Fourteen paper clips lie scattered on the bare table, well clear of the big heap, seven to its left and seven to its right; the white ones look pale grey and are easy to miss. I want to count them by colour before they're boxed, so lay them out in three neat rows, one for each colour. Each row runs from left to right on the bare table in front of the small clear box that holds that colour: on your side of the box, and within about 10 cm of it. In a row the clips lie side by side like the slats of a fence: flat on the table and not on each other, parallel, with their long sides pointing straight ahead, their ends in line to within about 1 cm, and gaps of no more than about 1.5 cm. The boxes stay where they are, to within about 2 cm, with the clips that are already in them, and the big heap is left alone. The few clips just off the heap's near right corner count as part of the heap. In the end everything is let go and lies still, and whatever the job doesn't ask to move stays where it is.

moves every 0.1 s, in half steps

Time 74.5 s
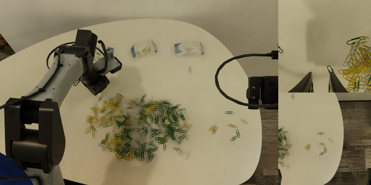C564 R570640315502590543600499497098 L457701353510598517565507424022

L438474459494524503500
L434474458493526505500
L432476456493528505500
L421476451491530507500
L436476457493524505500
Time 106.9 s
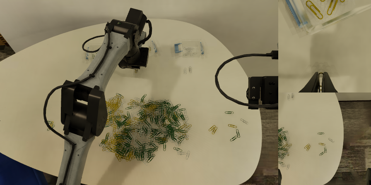C564 R570640315502590543600499497098 L489703374510598517598493483007

L515510524510470497500
L512498521512478497500
L506498519510484499500
L504494521512490499500
L504490521512492501500
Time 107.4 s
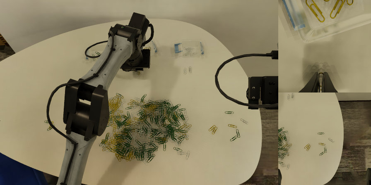C564 R570640315502590543600499497098 L491709375510598517599491494007

L502494516510494501500
L502490516512494501500
L502492516512496501500
L502490516510496503500
L502482516510496503500
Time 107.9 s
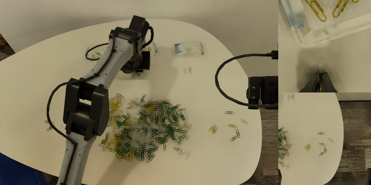C564 R570640315502590543600499497098 L491712375510598518599491495006

L502480516510496503500
L502480516510496503500
L502482516510496503500
L502480516510496503500
L502482516510496503500
L502480516510496503500
L502480516510496503500
L502480516510496503500
L502480516510496503500
L502480516510496503500
L502482514510496501500
L505482513510498501500
L503486508506498499500
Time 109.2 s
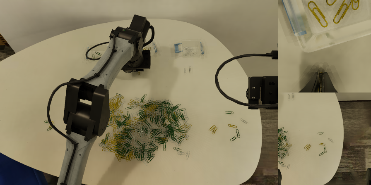C564 R570640315502590543600499497098 L491711376508598520600492496006

L502486504
L502488502
L502488502
L502488502
L502486502
L502488502
L502488502
L502486502
L502488502
L502488502
L502488502
L502490502504502500506
L502492502504500500506
L502494502502500500505
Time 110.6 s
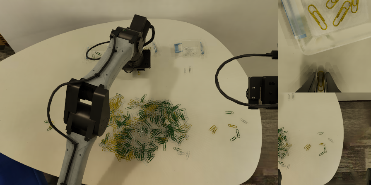C564 R570640315502590543600499497098 L491711377508597521600492496012

L500496500
L498478498500492498513
L496460496498484496513
L474436481495472493507
L451414468493462493500
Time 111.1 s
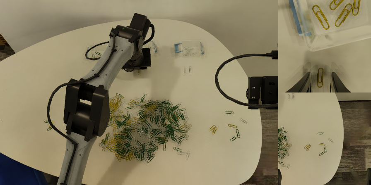C564 R570640315502590543600499497098 L491709376508598521600491504025

L429422454491460493500
L415428446491462493500
L409444446493464493500
L434462458495472493500
L442472459497476494500
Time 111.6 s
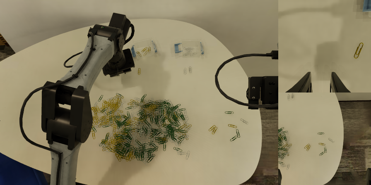C564 R570640315502590543600499497098 L475701366504599515596492527025

L442476461499476494500
L431476452497472494500
L445470466501476492500
L439468469501476492500
L438472465501476494500
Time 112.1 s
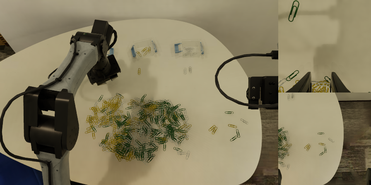C564 R570640315502590543600499497098 L464701359504599511591492541025

L431476454499472494500
L442476461498476496500
L442476461500476496500
L440478459500476496500
L430482446496474496500
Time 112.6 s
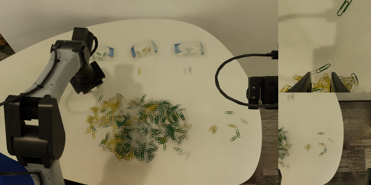C564 R570640315502590543600499497098 L451701350503600508583493555025

L442478459498478496500
L440478461498476496500
L441482453498476496500
L432484442494474497500
L443484453496478498500
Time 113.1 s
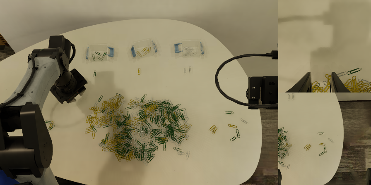C564 R570640315502590543600499497098 L437700343502600506573495568025

L443482455498478498500
L441486447496476498500
L432486438494474499500
L443484449496478500500
L443490447494478499500
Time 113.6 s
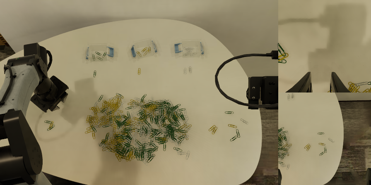C564 R570640315502590543600499497098 L424699336502600504561496579025

L442498443492476499500
L433502434492472501500
L446498446494478501500
L457510455496474502500
L468518466496474502500
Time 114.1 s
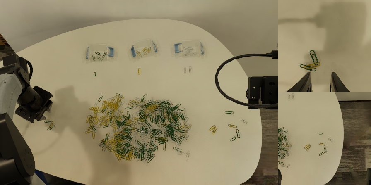C564 R570640315502590543600499497098 L414702328501600500548499588025

L475524469496474502500
L480526478498468502500
L488530485498466502500
L495524489498472502500
L497524490498478500500
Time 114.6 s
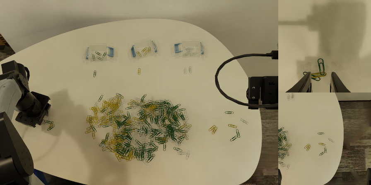C564 R570640315502590543600499497098 L411706326500600501533499595025

L497526490496484500500
L500524486496488500500
L500524484494492499500
L500524484496494500500
L500524486494496499500
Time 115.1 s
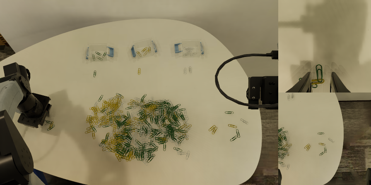C564 R570640315502590543600499497098 L411709326500600501527499596025

L500524484494498499500
L500522484494498499500
L500518484
L500514484
L500512482494498499500
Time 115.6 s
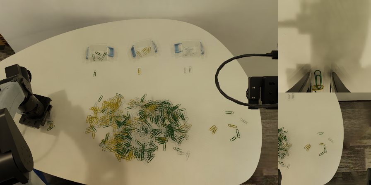C564 R570640315502590543600499497098 L411711327500600502527498596025

L500510482494498499500
L500510480494498499500
L500510482494498499500
L500510482494498499500
L500508482494498499500
